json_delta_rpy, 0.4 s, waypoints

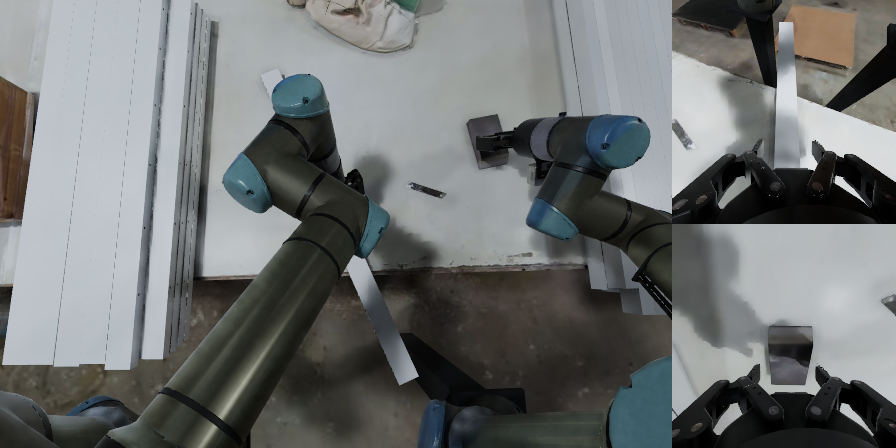R 648 -358 41, 42 7 -91, -18 98 0, 87. L 474 21 51, -39 -16 -91, -38 93 0, 78. Camera 354 37 758, 14 -2 -99, -3 -100 2

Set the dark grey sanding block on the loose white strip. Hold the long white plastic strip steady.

{"right": {"position": {"x": 2.4, "y": 3.4, "z": -28.4}, "rotation": {"roll": 0.0, "pitch": 0.0, "yaw": -0.6}}, "left": {"position": {"x": 1.4, "y": 0.0, "z": -29.2}, "rotation": {"roll": 0.1, "pitch": 0.0, "yaw": 0.4}}}
